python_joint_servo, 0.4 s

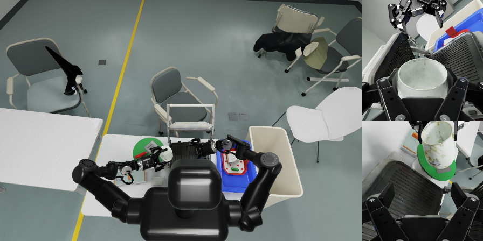R joints 83 -34 -7 79 39 19 -36, 363 -17 314, -1 78 -62, 77 41 50, 86. L joints -70 54 24 -104 -16 -26 -24, 345 110 303, 49 -85 -22, -67 -20 -72, 74. Camera -135 25 1423, 55 2 -84, 7 -100 2
right.servo_j([1.447, -0.587, -0.117, 1.383, 0.684, 0.329, -0.623])
right.gripper.move(0.086)
left.servo_j([-1.230, 0.946, 0.424, -1.819, -0.274, -0.450, -0.421])
left.gripper.move(0.074)

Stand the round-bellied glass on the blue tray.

right.gripper.move(0.087)
left.servo_j([-1.131, 0.800, 0.341, -1.774, -0.357, -0.491, -0.469])
left.gripper.move(0.033)
